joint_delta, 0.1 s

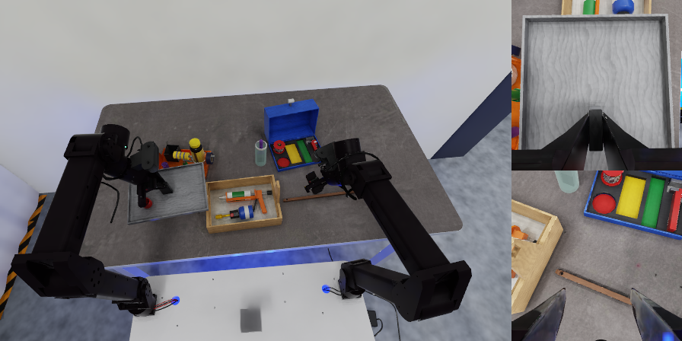R joints 7 66 58 -47 -9 -15, 295 -237 182, 52 23 -82, 42 -91 0, 55. L joints -1 84 86 -82 25 81, 277 224 224, 14 -43 -89, -99 -11 -10, 10. Camera -127 -16 881, 55 -4 -83, -8 -100 -1

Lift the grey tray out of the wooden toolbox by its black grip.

R500500500500500500501 L582504489476537604490
